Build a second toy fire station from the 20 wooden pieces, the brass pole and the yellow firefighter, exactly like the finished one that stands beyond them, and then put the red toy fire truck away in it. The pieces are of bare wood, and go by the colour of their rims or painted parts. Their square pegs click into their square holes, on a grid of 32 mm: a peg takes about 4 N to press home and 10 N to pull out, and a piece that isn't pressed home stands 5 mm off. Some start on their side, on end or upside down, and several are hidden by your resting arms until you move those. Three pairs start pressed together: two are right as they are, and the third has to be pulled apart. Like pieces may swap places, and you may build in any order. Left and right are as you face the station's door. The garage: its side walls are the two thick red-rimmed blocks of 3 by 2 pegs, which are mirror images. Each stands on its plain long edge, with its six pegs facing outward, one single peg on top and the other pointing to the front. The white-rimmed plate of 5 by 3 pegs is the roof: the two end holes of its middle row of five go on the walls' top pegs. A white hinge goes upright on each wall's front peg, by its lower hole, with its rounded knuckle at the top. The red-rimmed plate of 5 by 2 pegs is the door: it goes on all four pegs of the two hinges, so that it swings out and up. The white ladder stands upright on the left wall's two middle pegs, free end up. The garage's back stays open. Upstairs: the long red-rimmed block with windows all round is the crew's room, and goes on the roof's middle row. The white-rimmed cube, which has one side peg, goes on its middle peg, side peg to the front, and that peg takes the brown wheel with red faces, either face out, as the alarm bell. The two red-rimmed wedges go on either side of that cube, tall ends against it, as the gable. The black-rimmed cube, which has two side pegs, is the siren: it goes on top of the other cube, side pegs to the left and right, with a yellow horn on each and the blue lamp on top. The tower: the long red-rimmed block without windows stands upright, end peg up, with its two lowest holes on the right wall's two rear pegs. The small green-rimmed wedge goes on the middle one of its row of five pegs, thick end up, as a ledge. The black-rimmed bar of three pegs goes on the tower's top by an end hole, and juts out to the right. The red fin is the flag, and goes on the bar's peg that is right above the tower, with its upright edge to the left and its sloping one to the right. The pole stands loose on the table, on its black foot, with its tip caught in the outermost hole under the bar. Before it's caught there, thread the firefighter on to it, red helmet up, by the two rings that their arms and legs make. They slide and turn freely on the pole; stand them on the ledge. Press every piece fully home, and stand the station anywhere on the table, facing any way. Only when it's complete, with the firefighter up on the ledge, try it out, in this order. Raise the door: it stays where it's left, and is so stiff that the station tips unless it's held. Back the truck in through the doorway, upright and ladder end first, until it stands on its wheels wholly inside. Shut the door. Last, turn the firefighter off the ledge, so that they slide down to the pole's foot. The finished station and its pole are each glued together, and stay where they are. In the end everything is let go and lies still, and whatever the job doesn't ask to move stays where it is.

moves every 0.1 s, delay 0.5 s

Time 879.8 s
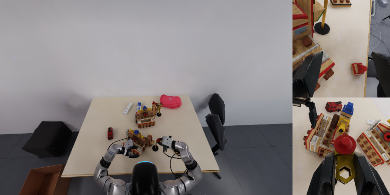C546 R523692334419544539529472592018e576698287 L490718324588547509525471408063e433710287

R499513510494505500490
R501513508497505500490
R501511506499504500490
R501510505499503500490
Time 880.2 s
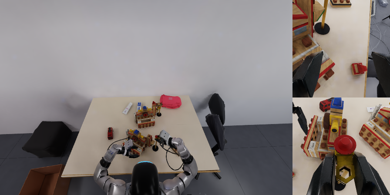C546 R520697341422547540542493590018e572698293 L490718324588547509525471408063e433710287

R502507506
R502508506
R502508506499503499490
R503506506499503499490
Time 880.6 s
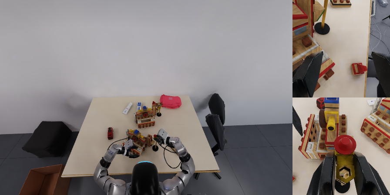C546 R518701343423549540546499589018e569699295 L490718324588547509525471408063e433710287

R504503505
R505501505
R504500504
R504500504
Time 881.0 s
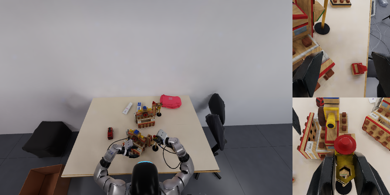C546 R517704344423549540546501589018e569701295 L490718324588547509525471408063e433710287

R504500504
R504499504
R504499504
R504500504
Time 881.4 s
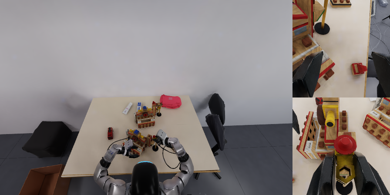C546 R517705344423550540547502588018e568702295 L490718324588547509525471408063e433710287

R504500504
R504500504
R504500504
R504500504
R504500504
R503500503
R503500502
R503500502
R503500502
R503500502
R503500502
R503500502
R503500502
R502500502
R502500501
R501500501
hold
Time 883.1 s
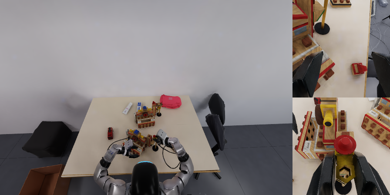C546 R517705345423550541548501588018e568702295 L490718324588547509525471408063e433710287

R501501502
R500502503501501499490
R500502503
R500503502
R499502501
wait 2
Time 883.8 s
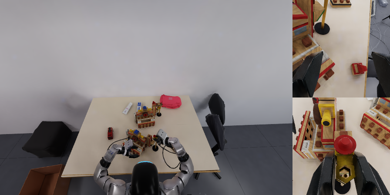C546 R518706345424550542549501587018e568702295 L490718324588547509525471408063e433710287

hold
hold
hold
hold
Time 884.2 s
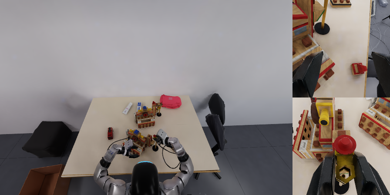C546 R518706346425551542549500587018e568702295 L490718324588547509525471408063e433710287

R500503500
R500505500
R500508500
R499508500
R499509500
R499509500
R500510500
R500510500
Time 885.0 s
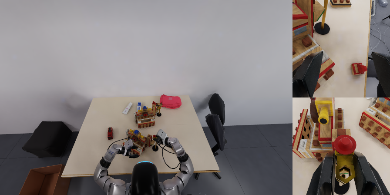C546 R518708346425551542549500587019e568703295 L490718324588547509525471408063e433710287

R500511500
R499512500
R499514500
R499515500
